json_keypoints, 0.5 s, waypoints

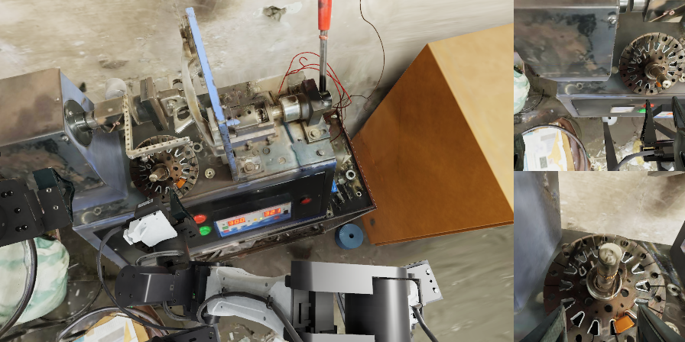R 288 165 413, 96 9 -26, 12 -98 12, 46. L 278 281 616, 47 1 -88, 1 -100 -1, 98. Camera 122 17 1015, 28 -7 -96, -26 -97 0
{"right": {"points": [172.9, 154.9, 444.3, 284.3, 197.7, 408.8, 292.3, 132.7, 416.9]}, "left": {"points": [222.5, 280.0, 722.0, 279.0, 222.3, 615.4, 277.7, 340.5, 616.3]}}

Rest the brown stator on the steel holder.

{"right": {"points": [178.0, 155.6, 449.0, 290.7, 196.5, 415.5, 297.3, 130.7, 423.4]}, "left": {"points": [222.4, 279.9, 722.0, 278.9, 222.3, 615.4, 277.6, 340.5, 616.3]}}
